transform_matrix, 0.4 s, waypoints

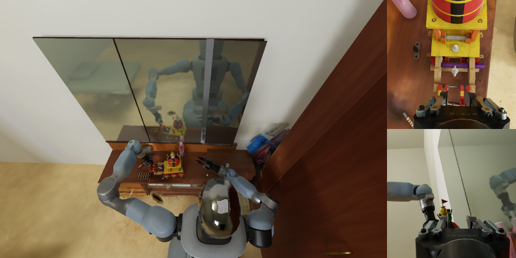R 516 63 241, 28 91 32, 95 -23 -21, 35. L 500 448 147, 4 -24 -97, -99 -16 0, 34. Camera -124 76 1340, 66 2 -75, 3 -100 0
right matrix: 0.119 0.951 0.284 0.516 -0.359 -0.225 0.906 0.063 0.926 -0.210 0.315 0.241; gripper: 0.035
left matrix: 0.152 -0.988 0.040 0.500 -0.958 -0.157 -0.241 0.448 0.245 -0.002 -0.970 0.147; gripper: 0.034

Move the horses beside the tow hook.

right matrix: 0.118 0.951 0.284 0.516 -0.360 -0.226 0.905 0.063 0.926 -0.209 0.316 0.241; gripper: 0.036
left matrix: 0.147 -0.988 0.039 0.478 -0.961 -0.152 -0.232 0.461 0.235 -0.003 -0.972 0.148
